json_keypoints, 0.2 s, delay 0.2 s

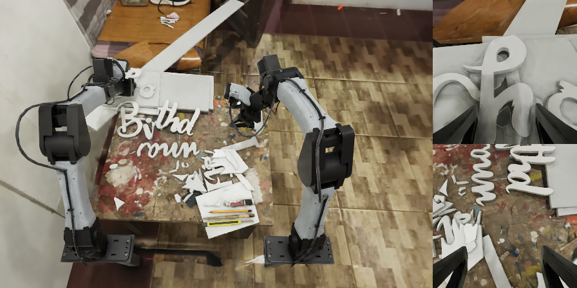R 393 -109 170, 5 64 -76, 100 -9 -1, 72. L 613 309 64, 73 -10 -68, -13 -99 0, 55. Camera -107 -44 883, 48 -1 -88, 1 -100 1
{"right": {"points": [387.5, -186.0, 261.2, 347.5, -104.9, 170.0, 439.0, -112.8, 169.1]}, "left": {"points": [525.0, 320.8, 144.9, 607.7, 271.8, 63.8, 617.6, 346.2, 63.7]}}

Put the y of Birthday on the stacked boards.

{"right": {"points": [387.5, -186.0, 261.4, 347.0, -104.8, 170.1, 439.7, -112.8, 169.3]}, "left": {"points": [525.8, 319.5, 163.4, 611.2, 267.2, 85.7, 622.0, 348.4, 86.1]}}
